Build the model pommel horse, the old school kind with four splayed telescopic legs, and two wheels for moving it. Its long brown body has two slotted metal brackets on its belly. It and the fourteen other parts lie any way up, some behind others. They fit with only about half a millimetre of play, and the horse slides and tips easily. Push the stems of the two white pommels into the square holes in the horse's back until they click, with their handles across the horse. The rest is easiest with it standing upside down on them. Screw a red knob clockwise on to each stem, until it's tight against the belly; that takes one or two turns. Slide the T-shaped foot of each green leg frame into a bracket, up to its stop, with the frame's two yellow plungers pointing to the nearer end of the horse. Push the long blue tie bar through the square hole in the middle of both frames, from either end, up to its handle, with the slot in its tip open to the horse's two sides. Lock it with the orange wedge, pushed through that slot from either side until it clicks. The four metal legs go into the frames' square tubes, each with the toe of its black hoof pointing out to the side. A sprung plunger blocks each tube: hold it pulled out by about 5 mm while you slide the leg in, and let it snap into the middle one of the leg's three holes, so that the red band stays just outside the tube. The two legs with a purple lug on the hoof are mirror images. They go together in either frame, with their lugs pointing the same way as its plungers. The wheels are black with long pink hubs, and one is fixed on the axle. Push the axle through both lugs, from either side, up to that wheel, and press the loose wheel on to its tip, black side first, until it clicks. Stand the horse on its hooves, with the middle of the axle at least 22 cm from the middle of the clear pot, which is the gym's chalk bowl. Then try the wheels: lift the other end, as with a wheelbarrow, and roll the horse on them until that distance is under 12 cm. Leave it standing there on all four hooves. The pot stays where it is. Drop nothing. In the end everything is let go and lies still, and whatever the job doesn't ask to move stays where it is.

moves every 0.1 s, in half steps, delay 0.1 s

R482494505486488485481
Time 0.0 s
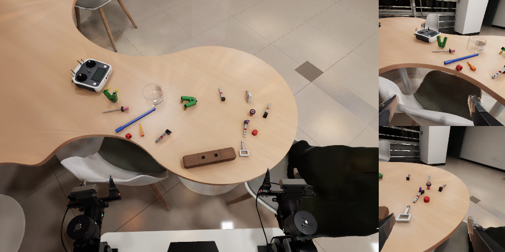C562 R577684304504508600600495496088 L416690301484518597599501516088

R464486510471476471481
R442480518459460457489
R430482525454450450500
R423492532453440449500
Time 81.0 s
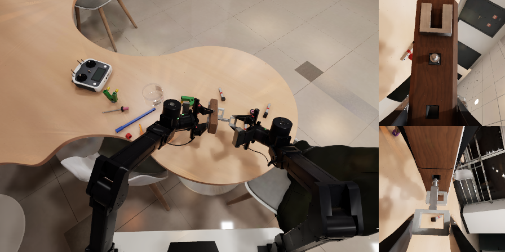C562 R540685355428530563512416553041 L522684360589531532511415551052

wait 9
R499500502
R498500503501502498490
R494500501
R492498502
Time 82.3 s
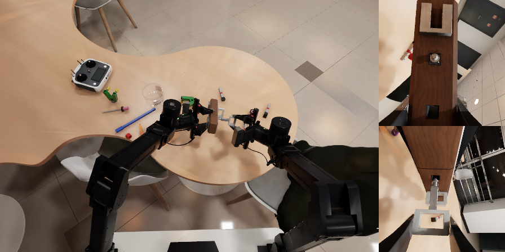C562 R540685355429530563512416554041 L522684360589531533511414551052

R493498500
R493498500
R492498502
R492498502
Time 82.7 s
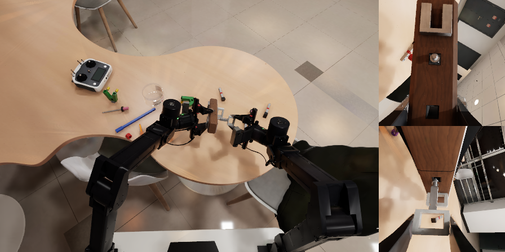C562 R539685355429530564512416554041 L522684361589531533511414551052

R490498500 L504500498
R490498500 L504500498
R490498500
R490498500 L502500497
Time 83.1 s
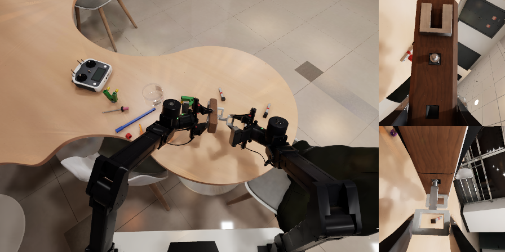C562 R538685356429530564512416554041 L522684361589531533511414551052

R491498499 L505500496
R491498499 L505500496
R491498499 L505500496
R491498499 L505500496
R492498497 L503500495
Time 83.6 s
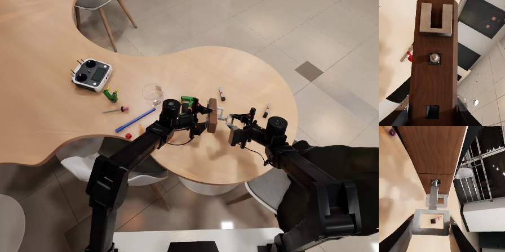C562 R538685356430530564513416553041 L521684361589531534510414551052

R492498497 L503500495
R494498498 L503500495
R494498498 L503500495
R495498497 L505500493
R495500497 L506500495
R495500497 L505500493
R495500497 L505500493
R495498497 L503500495
R495498497 L503500495
R495500497 L503500495
R495500497 L503500495
R495500497 L503500495
R492498497 L503500495
R488498499 L503500495
R489498498 L503498495
R491498499 L506498495
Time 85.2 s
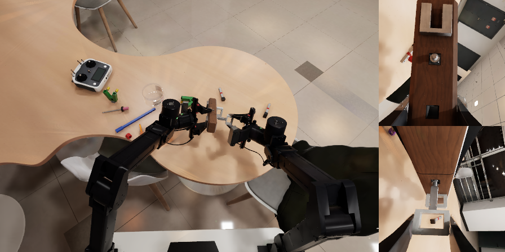C562 R537685356430531565512416553041 L521685361589531534510415551052

R492498497 L506498495
R492498497 L506498495
R492496497 L506498495
R492498497 L506498495
R492498497 L506498495
R492498497 L506498495
R492496497 L506498495
R492498497 L506498495
R492498497 L506498495
R492498497 L506498495
R492498497 L506498495
R501496496 L506498495
R508496496 L506498495
R508494496 L506498495
R508492498 L505498496
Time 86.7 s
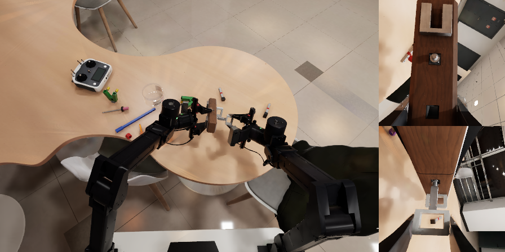C562 R537685356429530564512416553041 L521685361589531533510414551052

R506494502 L504498498
R504498505
R503500502
R504502501
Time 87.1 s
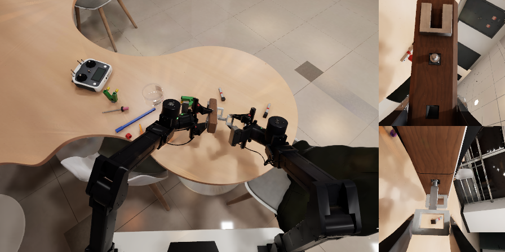C562 R538685356429530563512417554041 L521685361589531533510414551052

R502502497
R502502494
R502500494
R502496494
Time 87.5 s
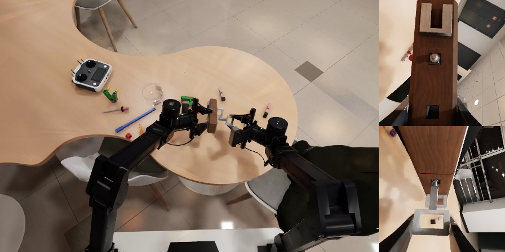C562 R538686355429530564513416553041 L522685361589531533511415551052

R501494496
R501490498
R501492503
R501492506
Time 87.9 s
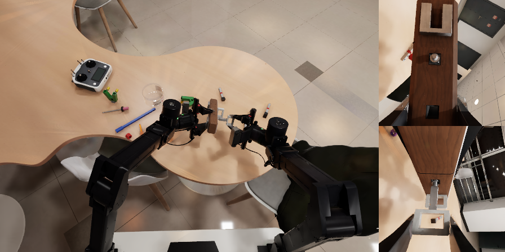C562 R538685355430531564512417554041 L522684360589531533511415551052

R498494503
R496498502
R490500500
R484500502
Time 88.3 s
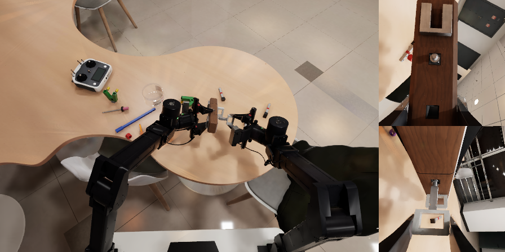C562 R538685356430530564513416553041 L522684361589530533510414550052

R486500500
R488500499 L502504497
R489500498 L503502495
R489500498 L503502495
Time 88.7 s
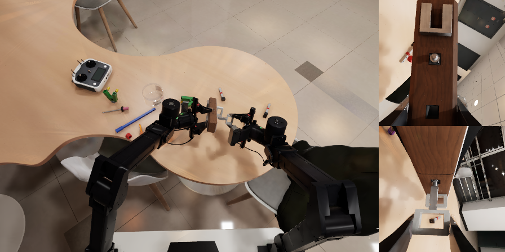C562 R537685356430530565513416553041 L521684361589531534510414550052

R489498498 L503502495
R491498496 L503502495
R491498496 L505502493
R491498496 L505502493
R491498496 L505502493
R491498496 L505502493
R491498496 L505502493
R491498496 L505502493
R491500496 L503502495
R498500496 L505502493
R505500493 L505502493
R510502492 L505502493
R517502492 L503502495
R519502494
R523504494497498501490
R521504497 L495504504
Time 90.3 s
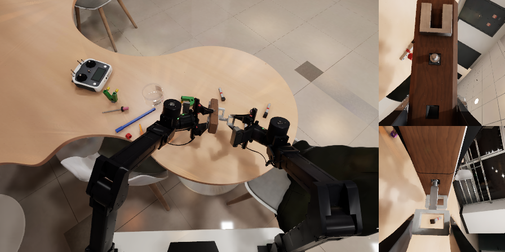C562 R539685355427529562512416553041 L523684360590530531511414550052

R516504501 L492504509
R515504503 L489504512
R514506505 L489504512
R514504505 L490504510
R514504505 L490504510
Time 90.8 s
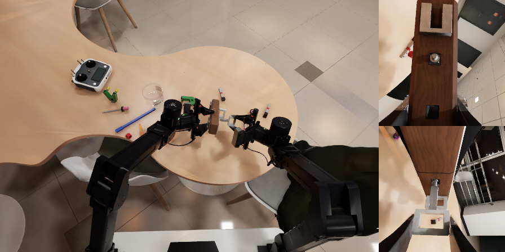C562 R539685354427529562512416554041 L523684359590530531511414550052

R512504503 L490504510
R512504503 L490502510
R512504503 L490502510
R511504505 L490504510
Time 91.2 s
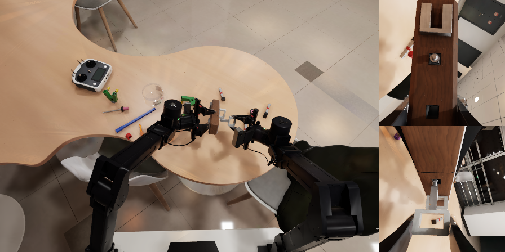C562 R539685354427530561512417554041 L523684359590530531511414550052

R509504504 L492502509
R508502503 L493502507
R505502503 L495502507
R501496503
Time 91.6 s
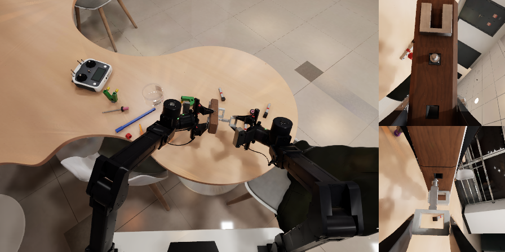C562 R541686355428531562512417555041 L522684360590530532511414550052

R499494502
R499496502
R499496502
R499496502
hold
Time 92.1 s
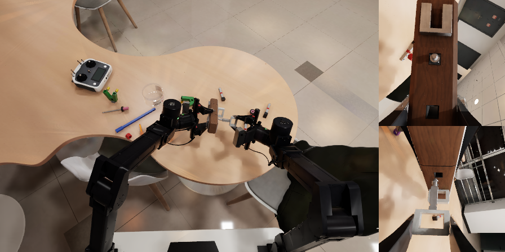C562 R541686355428531563512417554041 L522684360589530533511414550052

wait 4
R497498501503500499490
R493494503
R493496503
R496498502
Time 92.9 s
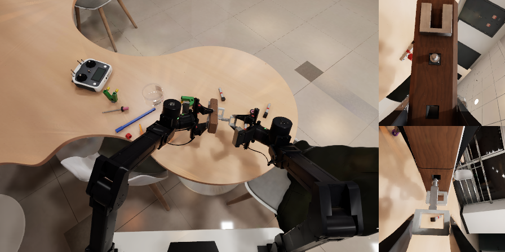C562 R540685355428530563512416553041 L522684360589530533511414550052

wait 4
R499502502
R497502501
R494502501
R494502501
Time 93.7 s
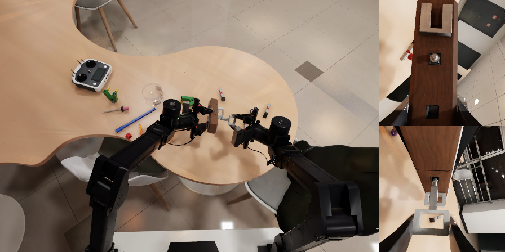C562 R539685355428530563512416553041 L522684360589530533511414551052

R494502501
R494502501
R494502501
R493502503
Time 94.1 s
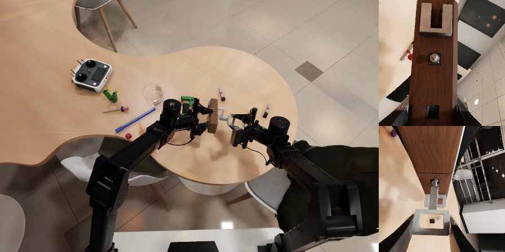C562 R538685355429530563512416553041 L522684361589531533511414551052

R492502502
R493502503
R493502503
R493502503
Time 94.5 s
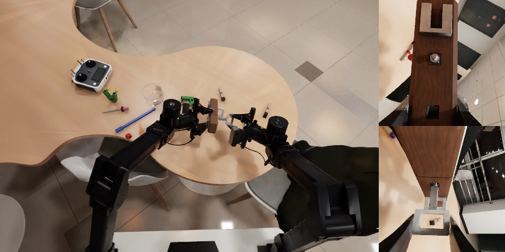C562 R537684356428530563512416553041 L522684361589531533511414551052

R496502502
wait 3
R497502501
R493502503
R488500504
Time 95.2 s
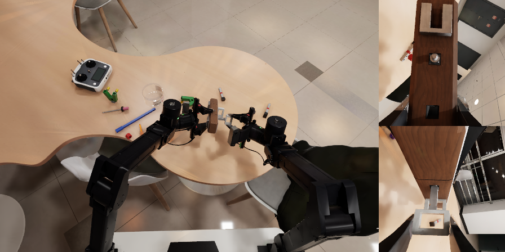C562 R536685356428529563512416553041 L522684361589531533511414551052

R488500504500498500490
R485500504
R482500505500496500490
R481500504 L502498497
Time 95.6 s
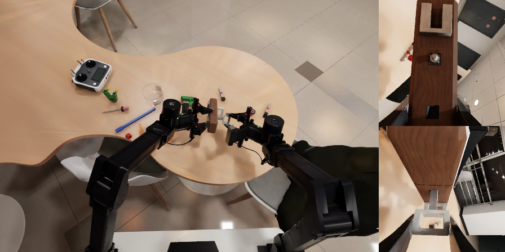C562 R534684357427529562511416553041 L522684361589531533510414551052

R482500502 L503500495
R480498501 L505498493
R478498500 L505498493
R478498500500500500490 L505498493
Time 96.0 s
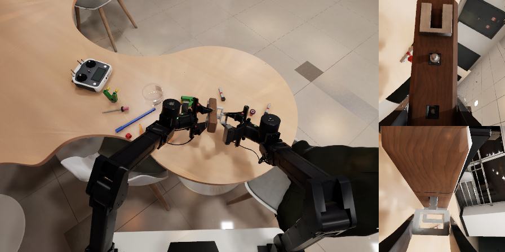C562 R531684357427530562511416553041 L521684361589531534510414551052

R481498499 L505498493
R484500499 L505498493
R486500500 L503498495
R490498500 L503498495
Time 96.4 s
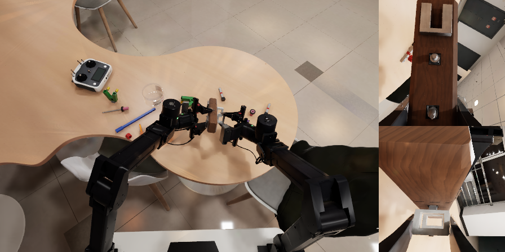C562 R528684357428530562511416553041 L521684361589531534510414551052

R493500500 L503498495
R494500498 L503498495
R494500498 L503498495
R496500499 L503498495
R496500499 L503500495
R496498499 L502498497
L502498497
L502498497
L502498497
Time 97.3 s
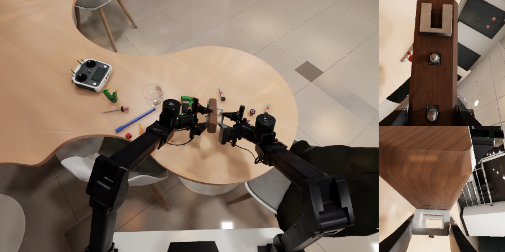C562 R528684357428530562511416553041 L521685361589531534510414551052

L502498497
L502498497
L502498497
R496498499 L502498497
R493498500 L502498497
R493500500 L502498497
R490498500 L502498497
R491498499 L503500495
R493500500 L503498495
R494500498 L505498496
R494498498 L506498495
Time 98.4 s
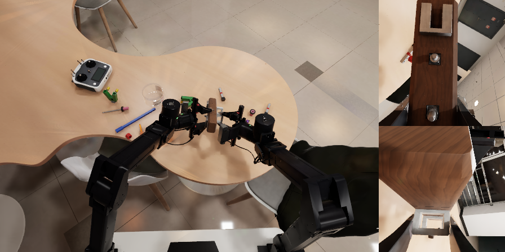C562 R527684358428530562511416553041 L521685361589531534510414551052

R494498498 L506498495
R494500498 L506498495
R494498498 L506500495
R494498498 L506498495
R494500498 L506498495
R494498498 L506500495
R494498498 L506498495
R494498498 L505498496
R494500498 L505500496
R498500499 L502500497
R502502501 L500500500
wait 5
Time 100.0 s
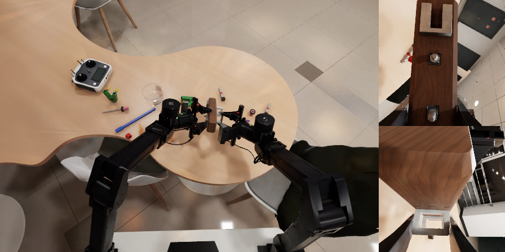C562 R527684358427529562511416553041 L521684362589531534510414550052

hold
R500500500500502500514
R500500500500502500514
R503502499500502500511 L496502509
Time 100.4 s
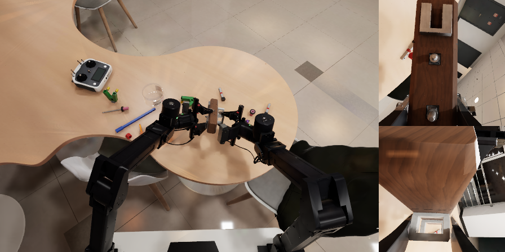C562 R527684358427529562511416553048 L522684359591530529511414551052

L487506523502488504490
R504500501 L479512531501482506490
R504502501 L472514537500480507490
R504502501 L476512532501482506490
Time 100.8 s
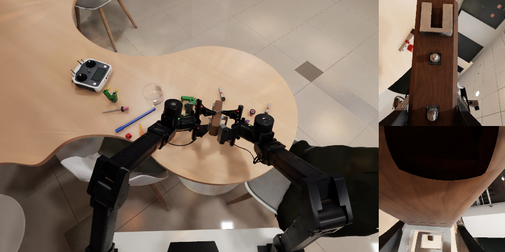C562 R526684358427529562511416552054 L524683358592529528512414550052

R530494481494504501500 L485510521501488506490
R553484461490506500500 L493506510501494503490
R556484461466518508500 L494510498517504514490
R540496469444526515500 L492518490534512528490
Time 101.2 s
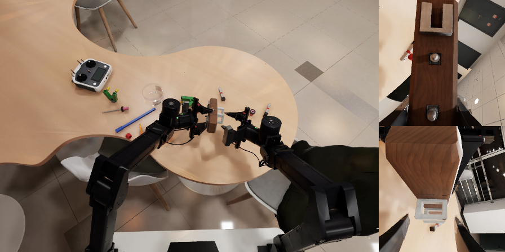C562 R534681353430532564516420557054 L521685361589531532513413548052

R534510468429536519500 L487526479550522541490
R541510465427542518500 L485524473561530546490
R542508456428546516500 L481518468566538549490
R543508447429548515500 L479522464567542551490
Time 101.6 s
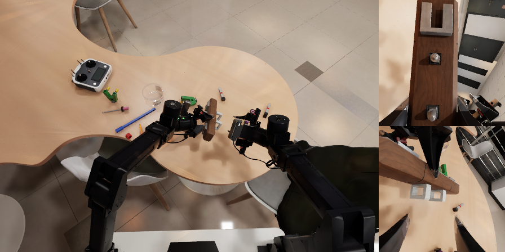C562 R540681347441551562540452578054 L519690356584545530542411515052

R546508437431550513500 L475526459564546551490
R547506431432552512500 L473524458563550550490
R541504433443546509500 L471522454559556548490
R536504437452540506500 L471522451555560547490
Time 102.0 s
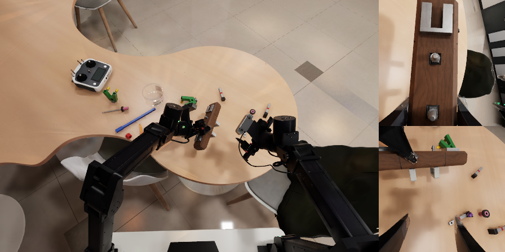C562 R548680336454570554566486574054 L515695349577559525564431467052

R528504449463532504500 L468520447553566546490
R522502457472526502500 L465520445550568544490
R512502475483514500500 L463514444548572540490
R506500487493506500500 L463512441545576538490
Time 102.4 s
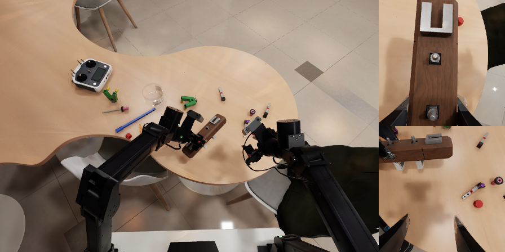C562 R552680328461578548577500563054 L509699340567572516556465425052

R503500495 L462512435541580535490
L460512434538582533490
R502504497 L463516441530572527490
R502504497 L467522449521562522490
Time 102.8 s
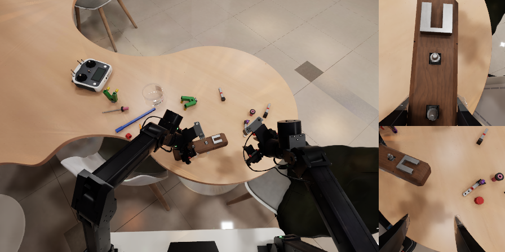C562 R552680328461578549578500563054 L503702330557582506518495402052

L480534465511536512490
L490544479504516505490
L498528489
L500508493
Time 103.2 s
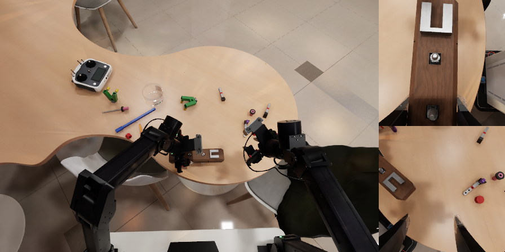C562 R552680327461579548578501563054 L500708326553585503503501400052

L501502491
L498504489494502501490
L498502489494502501490
L498502489494502501490
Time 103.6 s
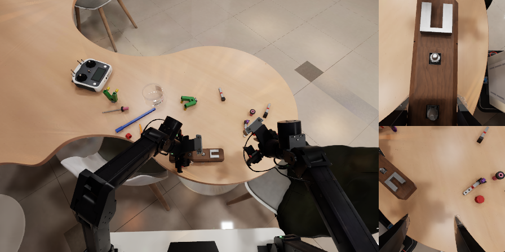C562 R552680327461579548578501563054 L500708326553585503503502400052

L501502491
L502500494
L502500497
hold
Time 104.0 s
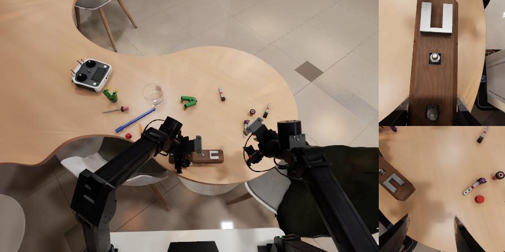C562 R552680327461579548578501563054 L500709325552585502502500400052

hold
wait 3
L500506500
L500510500
L500514500
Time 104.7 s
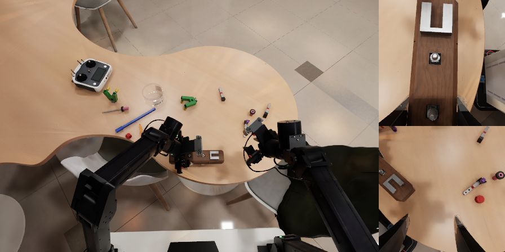C562 R552680327461579548578501563054 L500709325553585501502500400052

L501514498
L501512498
L500510500498500499490
L502508501
